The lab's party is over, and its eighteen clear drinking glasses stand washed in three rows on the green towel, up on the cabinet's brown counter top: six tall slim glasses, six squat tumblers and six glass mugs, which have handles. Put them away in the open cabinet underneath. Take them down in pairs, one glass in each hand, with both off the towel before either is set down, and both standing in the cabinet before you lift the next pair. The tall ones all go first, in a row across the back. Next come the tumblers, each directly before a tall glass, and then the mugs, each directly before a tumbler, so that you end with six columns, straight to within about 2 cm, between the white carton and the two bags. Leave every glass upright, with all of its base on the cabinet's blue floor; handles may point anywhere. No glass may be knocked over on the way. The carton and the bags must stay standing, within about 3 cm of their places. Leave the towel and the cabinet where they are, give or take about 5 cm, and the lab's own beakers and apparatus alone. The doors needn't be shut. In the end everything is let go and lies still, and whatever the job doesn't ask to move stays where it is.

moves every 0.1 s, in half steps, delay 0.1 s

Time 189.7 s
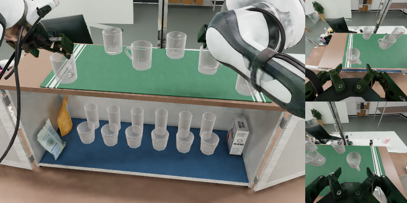C538 R550580425501574567600500498088e589565273 L430581405508576564600498491087e382565255

R491476505 L488474517507496503500
R494484504 L494484513
R497494501 L497492507
hold
R502504496
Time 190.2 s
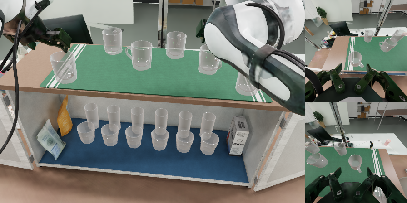C538 R549576426501573569600500499088e589565274 L428578408505574567600501491087e382565256

R502504496
R502504496
R502502496
L502502496
L502502496
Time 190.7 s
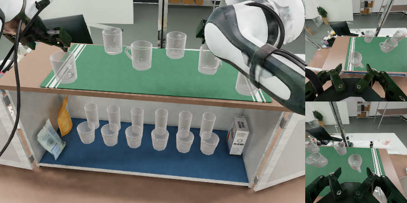C538 R549577426501573568600500499088e589565274 L428578408505574567600500493087e382564257

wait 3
R501516516 L503518512
R500532533 L505536528
R501550551 L504554548
R500556564 L502566558
R499544555 L499554550
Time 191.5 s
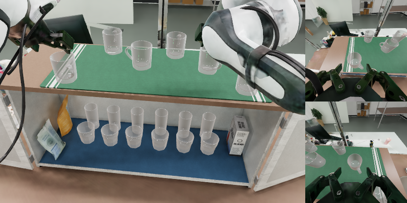C538 R549582429502574567600499498088e589565277 L429581411506574567600500492087e382564258

R500538548 L497548545
R497530540 L496538538
R497528536 L496532533
R496520529 L495524524
R497518525 L494522522
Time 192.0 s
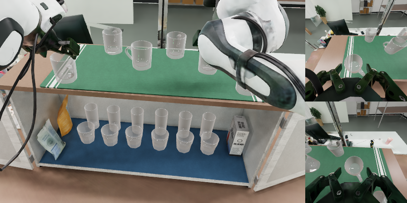C538 R549589436502575567600499498088e587566282 L429589418506574567600499492087e384561264

R497516525 L495520520
R497516525 L494520519
R497516525 L494520519
R497512521 L493516516
R497510521 L493516516
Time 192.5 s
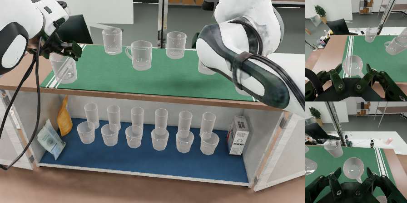C538 R549592439502574567600499498088e587566285 L430592421506574567600499492087e384560266

R495510520 L494518519
R496510518 L493516516
R495506515 L493514515
R496502514 L493510510
R495500511 L492508507
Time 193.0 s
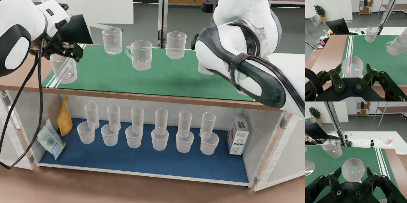C538 R550593440502574567600499498088e586566286 L430593423506574567600499491087e384559267

R495500511 L492506507
R496500509 L490506507
R497502507 L493506506
R499502506 L494504504
R501504503
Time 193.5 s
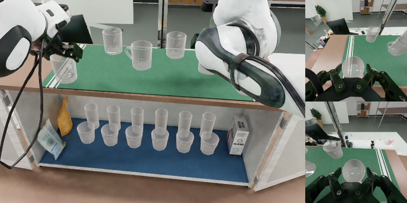C538 R549593442501573568600499499088e587566286 L429594424505574567600500492087e385559268

R500504500
R500504500
R501504498
R501504498
hold
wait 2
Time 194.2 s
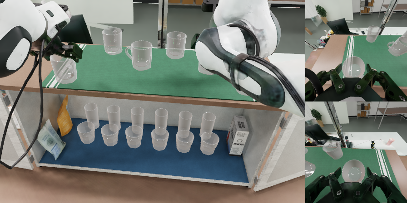C538 R549593442501573568600500499088e587566287 L429594424505574567600500493087e385559268

hold
hold
R497500497500500500460 L500500500500500500460
R497500497500500500460 L500500500500500500460
R499500497500500500460 L501500498500500500460
R499500497500500500460 L501500498500500500460
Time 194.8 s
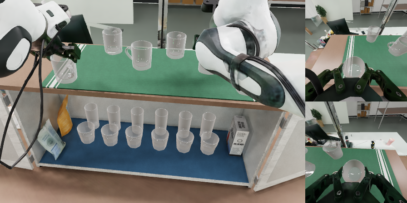C538 R549593442501573568600500499073e587566286 L429594424505574567600500493074e385559268

R499500497500500500460 L501500498500500500460
R499500497500500500460 L501500498500500500460
hold
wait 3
R499478493 L501480494
R498456486 L502460490
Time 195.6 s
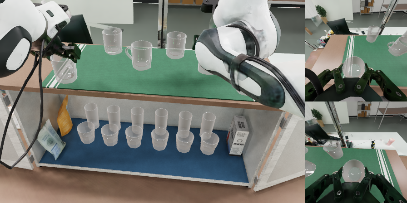C538 R549593442501573568600500499074e587566286 L429594424505574567600500493074e385559268

R489428462 L505434469500498500490
R481402441 L506410448498494499490
R471408423 L507414426498492499490
R466426416 L508426411500490500490
R467446414 L507446402500488500490
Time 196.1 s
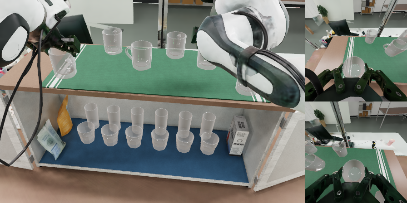C538 R545583433498574568600501502074e588565281 L431586418503575567600500495074e386561265

R481464441503508497490 L504464423500490500490
R485476441504510495490 L506482424500490500490
R487486437505512494490 L509496423501490498490
R481494425505512494490 L511506413499488497490
R488492440505512494490 L507506426499492497490
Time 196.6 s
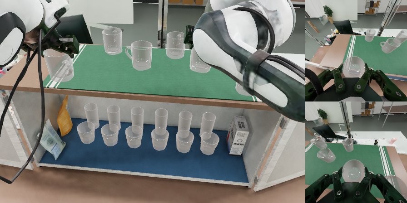C538 R537579420496575566600502504074e590565273 L433582405498574567600500502074e386566255

R488492435506512496490 L507518426499492497490
R487494432506512496490 L508532429499492497490
R483496422506512496490 L513546424499490497490
R489496438504512495490 L511538437499494497490
R486496434504512495490 L512548446499494497490
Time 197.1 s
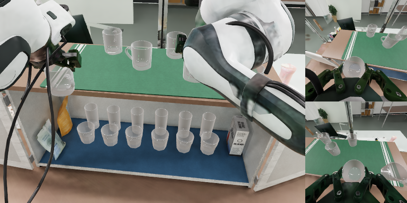C538 R530580406497574567600501504074e589568264 L435587394493574567600502509074e386572248

R484500433505512498490 L510558454498496495490
R479502425505512498490 L513572457498496495490
R490500440505512498490 L511554466498498495490
R488508440506512496490 L512556475501500494490
R486516439506512496490 L515558482502500492490
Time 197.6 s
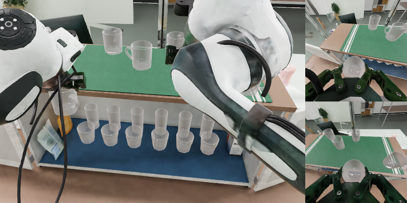C538 R523582394497574567600502503074e588571255 L437599388489575565599503513074e387577243

R481526432504512495490 L517570488502500492490
R491520448506512496490 L512554488503500493490
R490534454506512496490 L512556492502502495490
R491548463505512498490 L511558494502502495490
R486564463505512498490 L514568498503502493490
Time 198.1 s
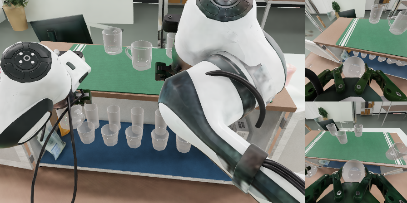C538 R517587382498575566600501502074e588575248 L439612388488575565599503514074e388578241

R491550476506510496490 L511550496502502492490
R492556488508510497490 L510554498501502494490
R493564501510510498490 L513558500501502494490
R492578507509510500490 L516568503501502494490
R496562509510510498490 L516554503501500494490
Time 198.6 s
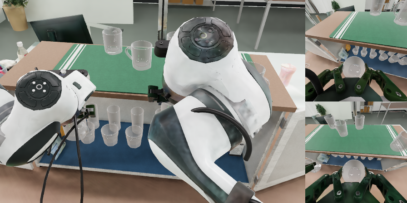C538 R513600377499576565600501501074e587579243 L440625388488574566599503514074e389580241

R500564515510510498490 L515558507499500493490
R502566521510510498490 L517562510499500493490
R499578526509508500490 L520572514499502493490
R504560526510508498490 L517558512497502492490
R504562530510510498490 L514560513497500492490
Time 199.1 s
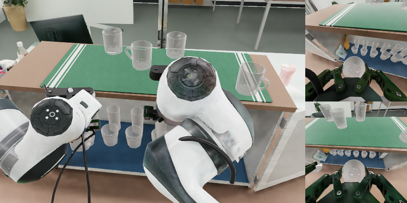C538 R512613377499576565600501500074e585582241 L442636389488573567599503515074e392580241

R503566532510510498490 L515564516497500492490
R500576538512510499490 L516574518497500492490
R503560537512510497490 L513558515497500492490
R504562539511510496490 L507560519497500492490
R502566538511510496490 L504562524497498492490
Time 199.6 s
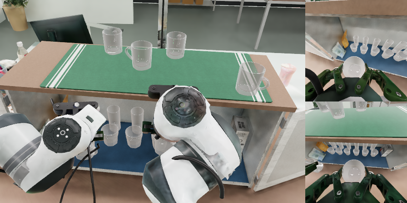C538 R511629379500576565600501499074e582584241 L443650391488573567599503515074e397579245

R499578541510510498490 L501572527497498492490
R500560538510510498490 L501556522497498492490
R501562542511508496490 L496556527497498492490
R500566544511508496490 L492556532497498492490
R498578548510508498490 L489564539497498492490
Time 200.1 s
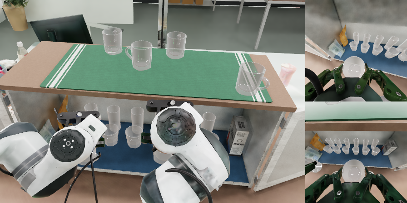C538 R510642382501576565600501498074e578587243 L441662395487573567599503515074e404577251

R500562544510508498490 L490550531497498492490
R502564549510508498490 L486546535497498492490
R500566553510508498490 L483544538498498490490
R496576557510508498490 L477548545500496491490
R497560549508508497490 L482538536499496493490
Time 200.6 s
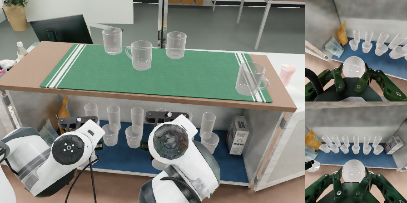C538 R509655387501576566600501497074e573590247 L438673401487574567599503516074e411575261

R497562556508508497490 L479534537499496493490
R492564560508506497490 L477530540499498493490
R485574566507506499490 L475532546499498493490
R484558559507506499490 L479522537498498495490
R483560565507506499490 L477520540
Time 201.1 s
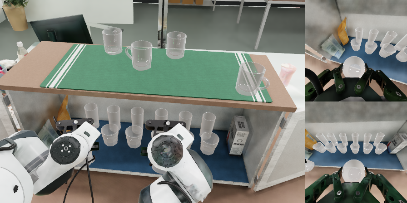C538 R510668393503575566600501495074e567594252 L432681408487574566598502518074e418575271

R482560569507504499490 L479518541
R482564569507504499490 L480518544
R483560565505504498490 L483514543499502497490
R485552561505504498490 L486508540
R484542554505502498490 L492504536
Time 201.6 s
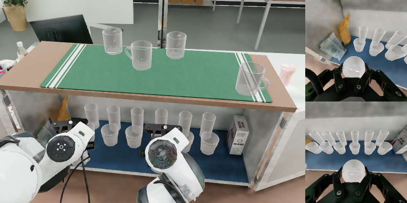C538 R509679402504575567600500494074e561599260 L426687413486574566598501520074e422574281

R482536549 L497500531
R483532543 L498498528
R484528539 L501496527
R485524537 L502494525
R486522535 L502494525
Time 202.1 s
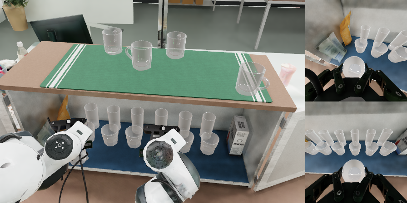C538 R508684406504574567600500493074e558603264 L424689416486574565598500521074e424574287

R486522535 L500494524
R489524534 L500494524
R488522532 L502492521
R489518528 L505490518
R488512525 L508488517
